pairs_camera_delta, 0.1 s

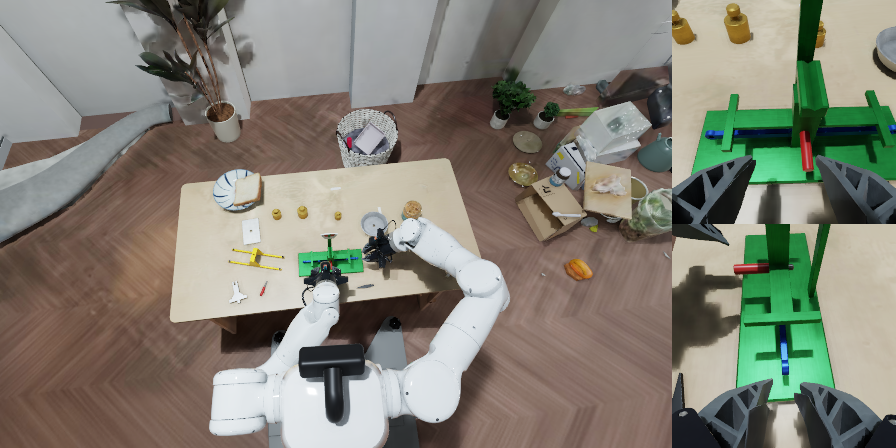R 111 118 1306, -63 34 70, 2 -89 45, 21. L -37 162 1253, -3 -30 95, 100 -3 2, 43. Camera 1289, 0 -44 -90

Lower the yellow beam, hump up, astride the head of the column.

R: position x=+17 y=-5 z=-11 rotation rx=-0.4 ry=+2.8 rz=+4.8 grip=+1 | L: position x=-32 y=-11 z=-9 rotation rx=-1.0 ry=+0.3 rz=+0.4 grip=+1
